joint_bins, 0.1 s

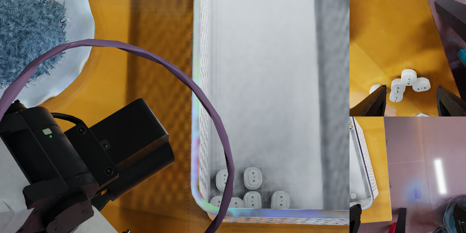R joints -12 75 90 -79 -6 -12, 273 -270 300, 45 1 -89, 2 -100 0, 90. L joints -39 73 33 -53 -11 73, 140 157 40, 7 18 -98, -93 38 0, 49. Camera 25 -6 770, 33 10 -94, 29 -96 0

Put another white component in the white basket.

128 128 128 128 128 128 255 127 130 127 129 128 127 142
